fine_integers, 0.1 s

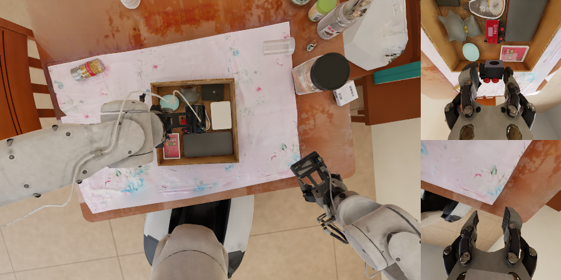R 316 -270 114, 12 12 -98, 71 -71 0, 53. L 386 162 115, 1 -4 -100, -97 -25 0, 52. Camera 444 44 706, -13 -2 -99, 18 -98 0
31572,-26959,11383,-28307,-11756,-2497,5347,38571,16246,11547,24611,-19083,428,5184

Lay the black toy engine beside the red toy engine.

31565,-26955,11370,-28314,-11741,-2488,5314,38667,16070,9509,24663,-19014,480,1144
